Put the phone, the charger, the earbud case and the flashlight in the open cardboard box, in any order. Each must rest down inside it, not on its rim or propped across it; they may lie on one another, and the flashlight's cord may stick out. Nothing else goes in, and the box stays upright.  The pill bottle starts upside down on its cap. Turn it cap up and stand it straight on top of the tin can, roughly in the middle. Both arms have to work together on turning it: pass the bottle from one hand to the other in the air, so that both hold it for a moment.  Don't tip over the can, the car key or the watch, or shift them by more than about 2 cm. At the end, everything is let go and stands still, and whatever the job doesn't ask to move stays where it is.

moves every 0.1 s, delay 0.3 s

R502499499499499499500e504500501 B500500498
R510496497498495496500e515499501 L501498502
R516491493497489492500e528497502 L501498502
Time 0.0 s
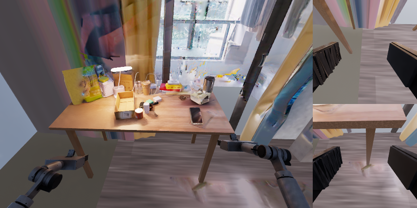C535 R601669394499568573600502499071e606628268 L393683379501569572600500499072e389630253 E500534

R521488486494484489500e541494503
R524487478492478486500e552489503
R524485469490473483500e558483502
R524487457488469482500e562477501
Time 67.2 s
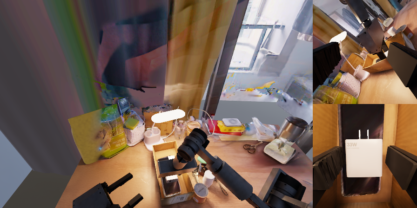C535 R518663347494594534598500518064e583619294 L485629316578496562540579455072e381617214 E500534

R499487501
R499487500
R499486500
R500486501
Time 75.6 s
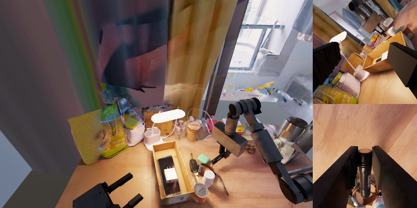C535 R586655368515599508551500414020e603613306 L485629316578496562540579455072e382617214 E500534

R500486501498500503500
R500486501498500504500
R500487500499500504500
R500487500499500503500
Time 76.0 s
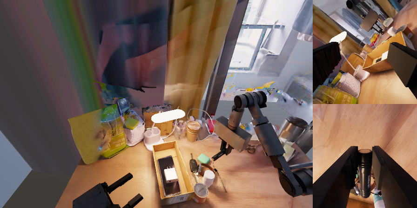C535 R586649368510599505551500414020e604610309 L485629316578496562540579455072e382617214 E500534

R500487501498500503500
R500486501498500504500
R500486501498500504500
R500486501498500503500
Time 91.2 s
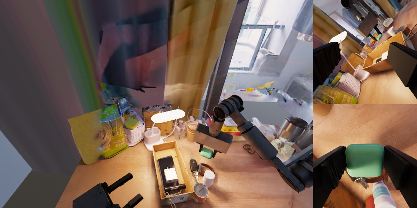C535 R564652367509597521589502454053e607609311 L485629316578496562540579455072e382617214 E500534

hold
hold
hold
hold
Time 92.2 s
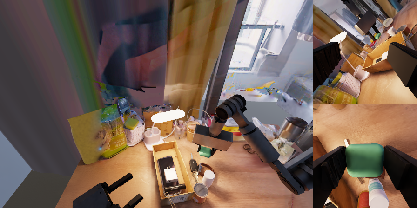C535 R555648368504597526597503474053e599609309 L485629316578496562540579455072e381617214 E500534

R429494486500478498490e442491486
R444495485500482498490e455491486
R464497489500488499490e473494490
R486499495500495499490e490498496
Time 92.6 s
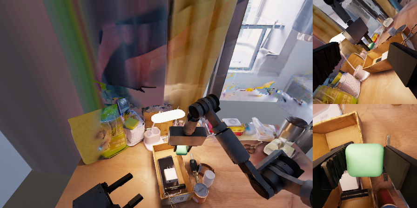C535 R524646366497596527600502507053e577608306 L485629316578496562540579455072e381617214 E500534

R497500498
hold
hold
hold
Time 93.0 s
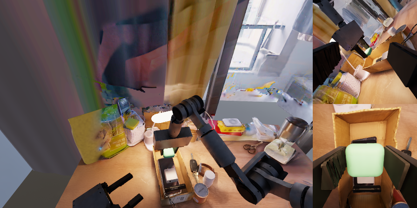C535 R515645363495596527598501518053e567606303 L485629316578496562540579455072e381617214 E500534

R500506502
R500512503
R499514504
R499514503
R500514503
R500513503
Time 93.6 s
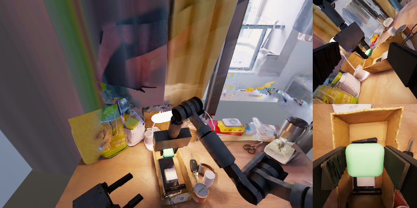C535 R515648364494596527598501518053e567606302 L485629316578496562540579455072e381617214 E500534

R500508502
R500508501e506501503
R499510501e506502503
R501509502
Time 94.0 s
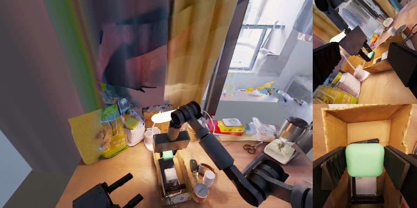C535 R515653366495596527598500518053e568607302 L485629316578496562540579455072e381617214 E500534

R500508500
R500508500
R500508500
R500507499
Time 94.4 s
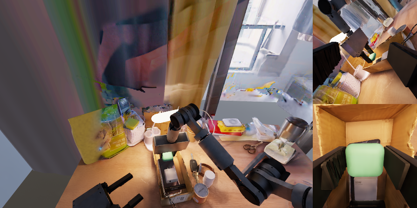C535 R515656366495596527598500519053e569607302 L485629316578496562540579455072e381617214 E500534

R500507499
R500506500
R500506500
R500505499
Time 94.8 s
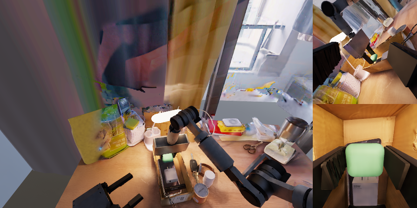C535 R515659366495596527598500518053e570608302 L485629316578496562540579455072e381617214 E500534

R500505499
R500505500
R500503500e505501503
R500503499e505501503
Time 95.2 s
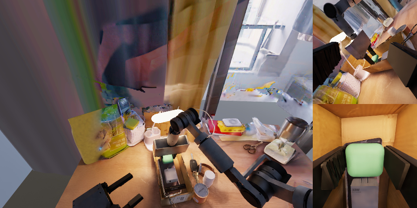C535 R515660367495596527598500518053e570608302 L485629316578496562540579455072e381617214 E500534

R501504501
R500505500
R500505500
R500505500
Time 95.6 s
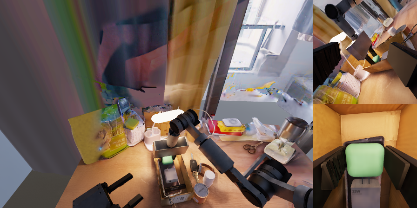C535 R515662366495596527598500519053e571609302 L485629316578496562540579455072e381617214 E500534

R500505499
R500504499
R500502500
hold
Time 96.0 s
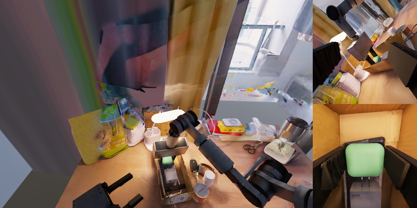C535 R515664366495596527598500519053e571609302 L485629316578496562540579455072e381617214 E500534

hold
hold
R500501500500500500514
R500501499500500500512
R500501499500500500507
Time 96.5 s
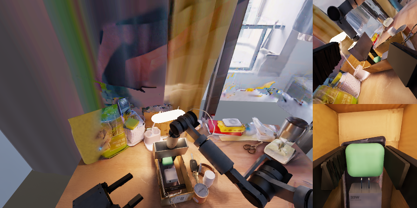C535 R515664366495596527598500518053e571609302 L485629316578496562540579455072e381617214 E500534

hold
hold
hold
hold
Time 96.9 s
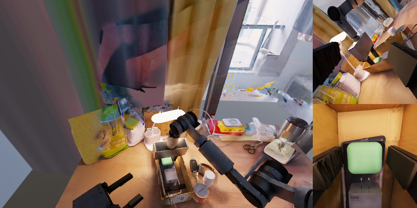C535 R515664366495596527598500518066e571609301 L485629316578496562540579455072e381617214 E500534

R500495500
R500489500
R500488500
R499487501
R499487501
R500487501
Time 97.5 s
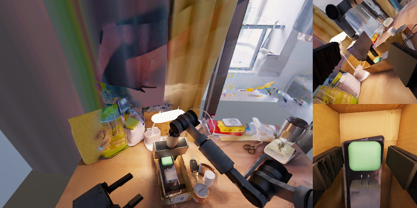C535 R515661366495596527598500519065e571608302 L485629316578496562540579455072e381617214 E500534

R500487500
R500487500
R499487500
R499487501
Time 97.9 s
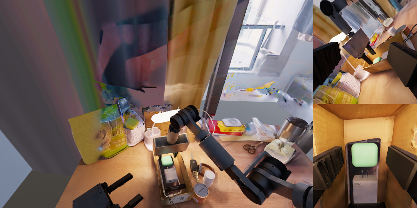C535 R515656366495596527598500518065e570607304 L485629316578496562540579455072e381617214 E500534

R500487501
R500487500
R500488500
R500488501
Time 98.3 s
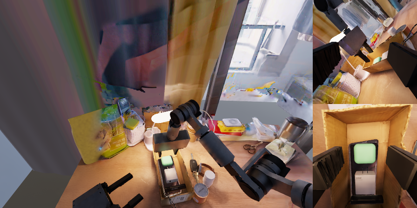C535 R515650366495596527598500518065e569605305 L485629316578496562540579455072e381617214 E500534

R500493501
R499498500
hold
hold
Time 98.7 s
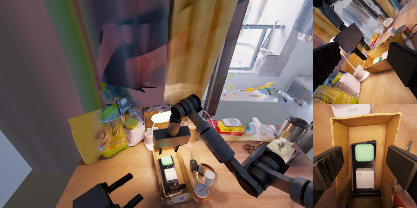C535 R515646366495596527598500518065e569604306 L485629316578496562540579455072e381617214 E500534

R502500500500499500500e502501501
R506500500499495500500e508502503
R512500499499489499500e515503506
R518500497499484497500e522504508
R524500494498480496500e528504509
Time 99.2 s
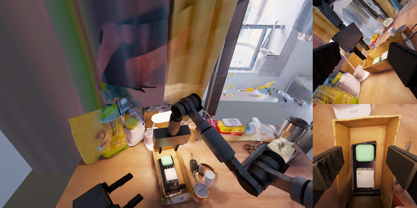C535 R515645366494596527598501521065e571604307 L485629316578496562540579455072e381617214 E500534

R528500492498476496500e533505510
R532502488498473495500e538505509
R536503482497470494500e541504508
R539505478496469493500e542503506
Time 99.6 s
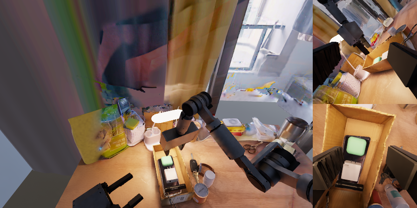C535 R524644363491597522586497550065e582605311 L485629316578496562540579455072e381617214 E500534

R541506475496469493500e542501504
R542506472495469493500e542500502
R540506471494471493500e538499500
R537506472495474494500e534498499
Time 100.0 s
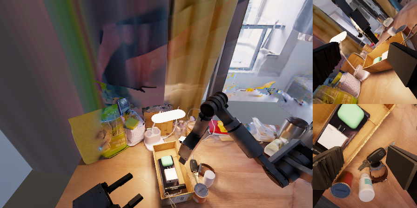C535 R540646354492599513553494584065e598606313 L485629316578496562540579455072e381617214 E500534

R531505475495478495500e529498498
R525504481495484496500e521498498
R515502489497491498500e512499499
R506502496499497499500e505500499
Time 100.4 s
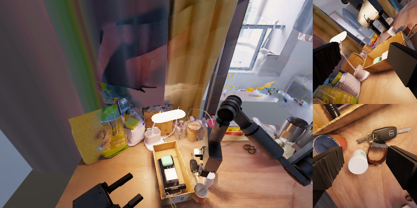C535 R555648342498600503516498599065e612606314 L485629316578496562540579455072e381617214 E500534

R501501499
hold
hold
hold
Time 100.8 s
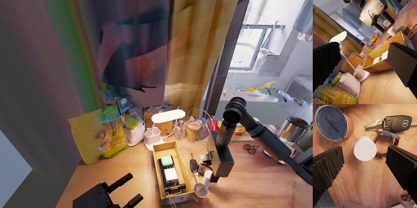C535 R559648339500600500508500600065e616605313 L485629316578496562540579455072e382617214 E500534

R500505499500500500493
R499508499500500500493
R499508500
R500507500
R500507499e497508493
R500507499e496509492
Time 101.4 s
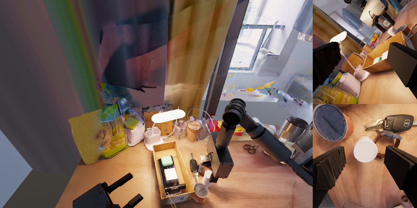C535 R559650339500600500508500600059e616606313 L485629316578496562540579455072e382617214 E500534

R499506499
R500505500
R500505500
R500505500
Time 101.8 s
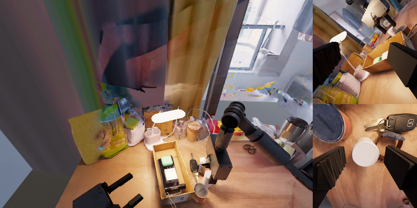C535 R559653339501600500507500600059e615608311 L485629316578496562540579455072e382617214 E500534

R500505500
R500504499
R500503499e497506494
R500504500e496507494
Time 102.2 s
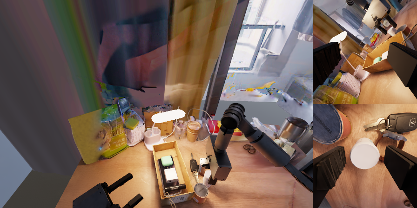C535 R559655339500600500508500600059e615609310 L485629316578496562540579455072e381617214 E500534

R500505499
R500505499
R500505500
R500505500
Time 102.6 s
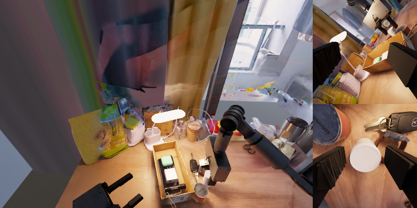C535 R559656339501600500507500600059e614610308 L485629316578496562540579455072e381617214 E500534

R500504499
hold
hold
hold
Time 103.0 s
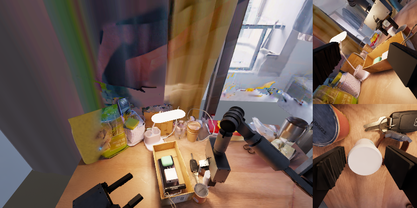C535 R559658339500600500508500600059e615611308 L485629316578496562540579455072e381617214 E500534

hold
R500500500500500500473
R500500500500500500473
R500501500500500500490
R500501500500500500493
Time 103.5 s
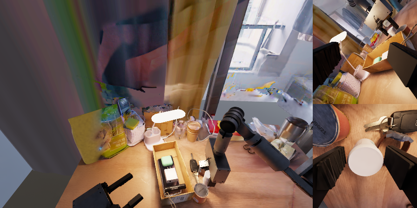C535 R559658339500600500508500600050e615611308 L485629316578496562540579455072e381617214 E500534

R500500500500500500493
R500500500500500500494
R500495498500500500504 L506500501501502501500
R500490496 L511500503503504502500
R500488495 L513500505505505502500
R500488496 L513501505505505502500
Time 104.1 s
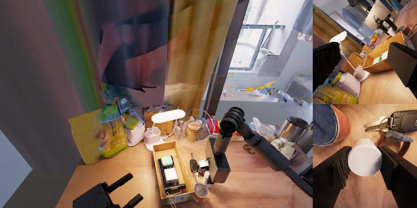C535 R559657339501600500507500600038e615611308 L486628316579495561540580455072e381617216 E500534

R499488498501501504500 L513500504504504502500
R498487499502501507500 L513500504504504502500
R498489498503502512500 L514500504504505502500
R498491497504503517500 L514500505505505502500
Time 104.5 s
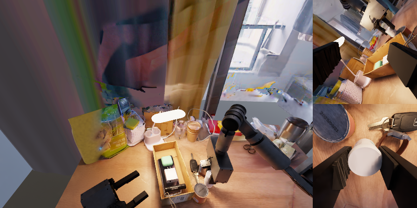C535 R558652337498600501507499600038e616611307 L491628318583494555534584458072e380621224 E500534

R500493497504504518500 L513499505505504501500
R500493497504504517500e525513466 L513500505504504502500
R500493496504503517490e523512464 L514500504504504502500e497505525
R500494496504503517490 L513500504505505502500
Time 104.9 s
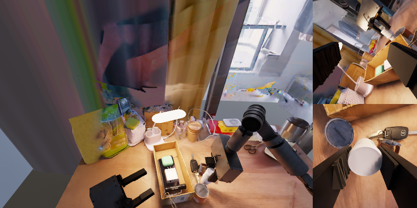C535 R557647336476597507512496599039e624613299 L497628320587493549529587461072e380624233 E500534

R501494496503504517504 L513500504504505502500
R500493495503504517500 L513500505504504502500
R499493496504504517490 L514500504504504501500
R500494496504504517490 L514500504504505502500
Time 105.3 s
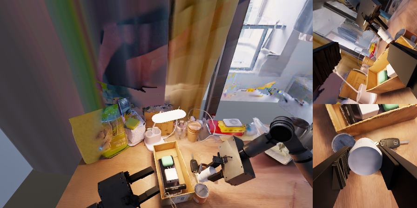C535 R556643335452586514518494598039e634618284 L502628322590493543524591465072e380626243 E500534

R500494495503503517490 L513500504505505502500
R500494495503503517504 L513500504505505502500
R499493496503504518500 L514501504504504502500
R499493495503504518500 L513500505504504502500
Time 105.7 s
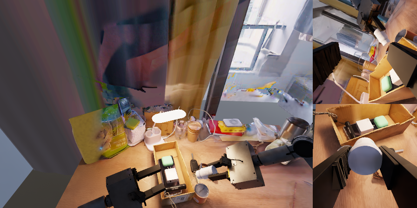C535 R555639334432570522524492597038e639620265 L508628323593493536519593470072e381627252 E500534

R499493496503504517500 L513500505504505502500
R499493496503504517500 L513500505505505502500
R499492497504504518500 L513500504505504501500
R499492497504504518500 L513500504504504501500
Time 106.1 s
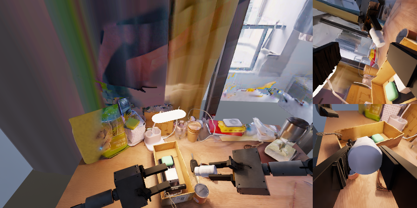C535 R554635333417548530530493595038e636622247 L513629325595494530514596475072e382627262 E500534

R498492497503503518500 L513500505504504502500
R498492497503503518500 L514499504505505502500
R499491498504504518500 L514500504505505502500
R499492497504504518500 L513500505504504502500
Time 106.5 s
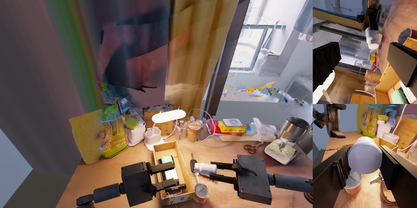C535 R553631332409522536536496593038e627623235 L519629327597494524511597480072e385626271 E500534

R499496498502502511500 L513500505504504502500
R499499500500501503500 L513500504504504502500
L513500504504504502500
L513500504505505502500
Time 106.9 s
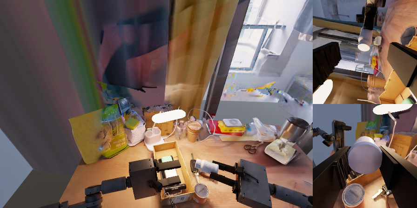C535 R552629331409500540540500591038e619624230 L524629329599495517507599486072e388624280 E500534

R500500500500500500490 L513500505505505502500
L513500505504504502500
R500500500499500500504 L514500504504504502500
L514500504504504501500
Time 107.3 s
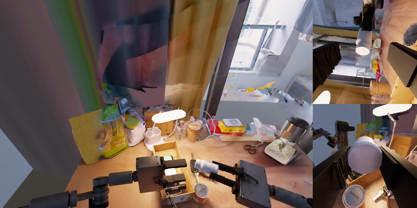C535 R552628331409500540540499591039e618624229 L530629331600498510503600493072e392621288 E500534

R500500500500500500490 L514500503503503501500
L514500503502502501500
R500501500500500500504 L514500502502502501500
L513500501
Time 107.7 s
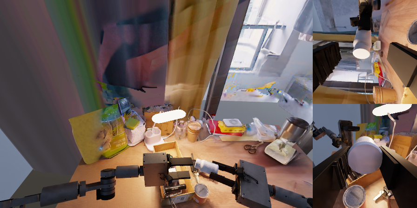C535 R552628331409500540540500591039e618624229 L535629332600499505501600497072e397619294 E500534

R501500500500500500490e505499501 L508500500
Re505499501 L507500500
L509500500
R500501500500500500504 L509500500
